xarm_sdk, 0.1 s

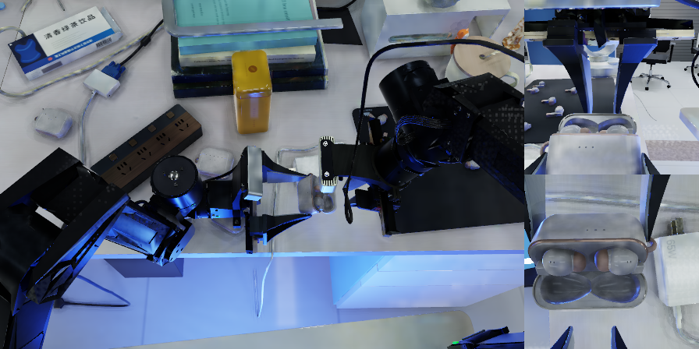R 260 -177 92, 2 36 -93, 99 -11 -2, 24. L 267 -105 87, -9 -100 4, -100 9 1, 59. Camera 21 -2 688, 43 -7 -90, -11 -99 3
right.set_servo_cartesian([260.4, -176.9, 92.4, -178.9, -21.4, 83.3])
right.set_gripper_position(228)
left.set_servo_cartesian([267.4, -105.3, 86.7, 11.7, -87.5, 73.4])
left.set_gripper_position(574)

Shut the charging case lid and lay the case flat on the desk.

right.set_servo_cartesian([262.2, -162.2, 89.4, -179.7, -23.1, 84.7])
right.set_gripper_position(216)
left.set_servo_cartesian([267.5, -105.3, 86.7, 10.6, -87.5, 74.6])
left.set_gripper_position(183)
